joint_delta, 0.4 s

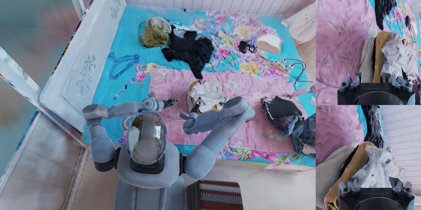R joints 51 52 -129 120 83 -24 79, 555 -304 167, 91 -26 -31, 25 -23 94, 76. L joints -5 -59 43 -115 -142 -16 -56, 488 -129 216, 51 -59 -63, 17 -65 74, 46. Camera -176 -44 1273, 51 3 -86, 9 -100 2

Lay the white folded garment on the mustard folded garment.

R523506483563530505555511 L500500500500500500500501
